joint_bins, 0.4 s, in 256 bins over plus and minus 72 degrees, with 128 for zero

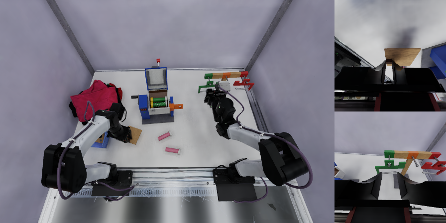R joints 20 78 29 47 20 -3, 398 -218 207, 100 1 -1, 1 -100 5, 46. L joints -11 75 44 -58 -1 -80, 187 234 65, 4 1 -100, 93 -35 4, 17. Camera -114 14 860, 51 1 -86, -1 -100 -2

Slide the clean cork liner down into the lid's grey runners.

128 128 128 128 128 128 138 107 118 142 124 109 165 0
